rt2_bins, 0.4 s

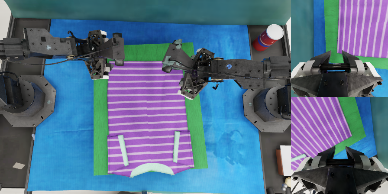R 70 -117 169, 25 14 -96, 90 -40 18, 35. L 135 143 146, 26 -39 -88, -96 -7 -26, 36. Camera -157 33 816, 23 -2 -97, 2 -100 2

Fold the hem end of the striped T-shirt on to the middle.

0 158 136 119 142 117 178 91 129 128 128 128 128 127 88
